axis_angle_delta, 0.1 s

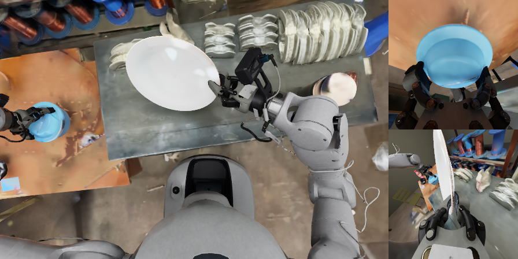R 426 -3 342, 42 87 -24, 76 -49 -43, 4. L 340 642 119, -1 0 -100, 73 -68 0, 115. Camera 303 1 836, 1 8 -100, 0 -100 -8

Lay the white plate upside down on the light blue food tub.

right position: 0.2 0.5 0.9; rotation: 0.09 -0.92 0.37 2.8; gripper: 0.0
left position: 0.1 0.4 -0.9; rotation: -0.27 -0.92 -0.30 0.1; gripper: 7.5
